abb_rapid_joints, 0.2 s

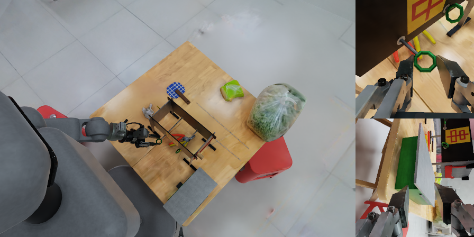R joints -47 28 -94 78 -27 -23 84, 115 -256 60, 70 67 -26, 19 18 97, 35. L joints 94 -49 -11 -117 -14 16 9, 304 104 98, 59 -52 -62, -65 -76 2, 29. Camera 171 -177 1111, 26 28 -93, 73 -68 0
T_ROB_R: MoveAbsJ [-47.3,27.6,-94.0,78.1,-27.5,-22.5,84.2], vmax, fine, tool0;
T_ROB_R: g_MoveTo 34.8;
T_ROB_L: MoveAbsJ [93.7,-49.4,-11.0,-117.2,-14.4,16.0,8.7], vmax, fine, tool0;
T_ROB_L: g_MoveTo 28.5;

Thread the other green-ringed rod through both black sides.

T_ROB_R: g_MoveTo 35.8;
T_ROB_L: MoveAbsJ [93.3,-49.3,-10.8,-116.5,-13.9,14.8,8.9], vmax, fine, tool0;
T_ROB_L: g_MoveTo 0.0;
